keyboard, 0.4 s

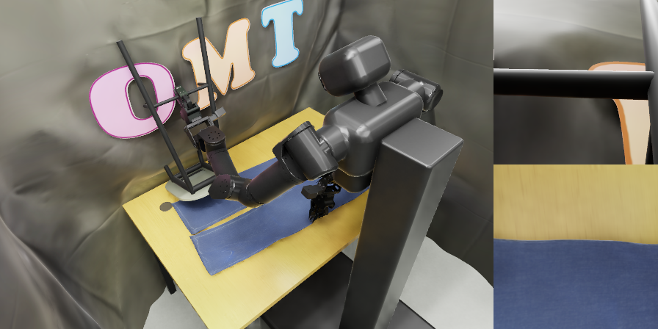R 198 1182 986, -35 92 -19, -50 -1 87, 10. L -311 691 1240, -43 -71 56, -43 71 56, 14. Camera 1208, -4 66 75, 100 7 0

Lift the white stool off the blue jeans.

R> d34 r1 s24 q2 x10 L> x14
